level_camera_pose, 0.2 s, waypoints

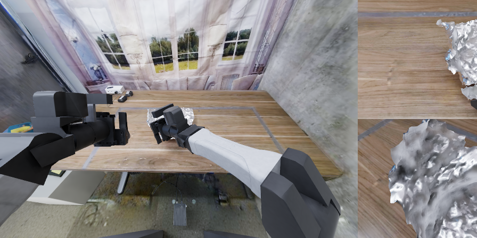R -94 461 332, -61 52 59, 73 11 67, 65. L -227 338 233, -1 64 76, 100 2 0, 74. Camera 575, -1 73 69, 100 1 0
R477615333439552559573511567065 L443584308499564576600502500074

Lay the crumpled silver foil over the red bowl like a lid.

R482606329438550560573510567066 L443585308499565576600502500074
